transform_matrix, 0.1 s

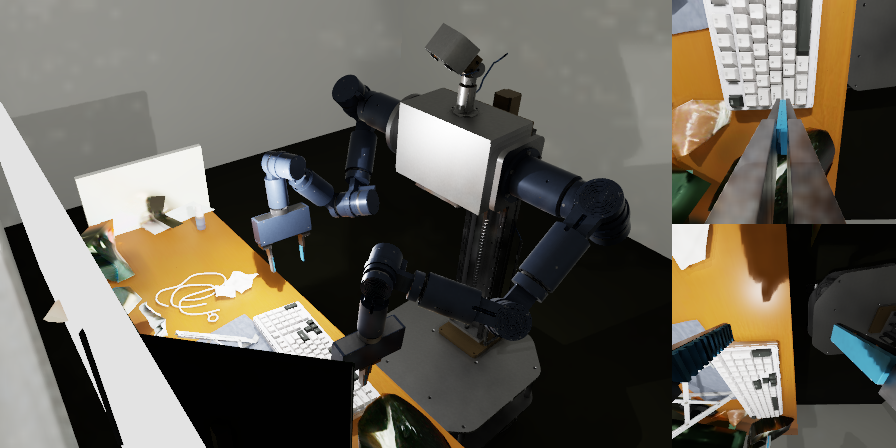R 443 -273 110, 3 20 -98, -99 14 0, 92. L 562 189 108, -1 -10 -99, -99 13 0, 0. Base. Head -22 51. Camera 1168 829 1141, -52 -64 -56, -77 63 0
right matrix: -0.135 -0.990 0.031 0.443 -0.971 0.139 0.195 -0.273 -0.198 -0.003 -0.980 0.110; gripper: 0.092
left matrix: -0.127 -0.992 -0.010 0.562 -0.986 0.128 -0.104 0.189 0.104 -0.003 -0.995 0.108; gripper: 0.000
base: 0.000 0.000 0.000
head: -0.382 0.898

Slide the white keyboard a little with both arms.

right matrix: -0.136 -0.990 0.031 0.443 -0.971 0.140 0.195 -0.273 -0.198 -0.003 -0.980 0.110; gripper: 0.091
left matrix: -0.127 -0.992 -0.010 0.562 -0.986 0.128 -0.104 0.189 0.104 -0.004 -0.995 0.108
base: 0.009 0.003 0.002
